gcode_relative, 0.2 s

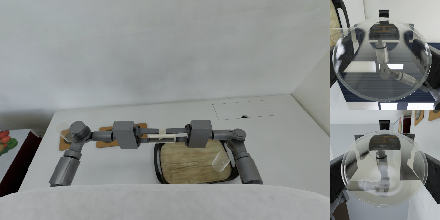R 433 -24 257, -1 100 -1, -1 -1 -100, 67. L 433 36 257, 0 -100 0, 0 0 100, 68. Base. Head 0 50. Camera 60 -2 871, 65 -1 -76, -1 -100 0

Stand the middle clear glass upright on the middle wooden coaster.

T1 G91 G1 X0.3 Y-0.2 Z1.7 A0.3 B0.0 C0.0 S94.0
T2 G91 G1 X-0.5 Y-0.3 Z-3.3 A0.1 B0.4 C0.0 S61.5
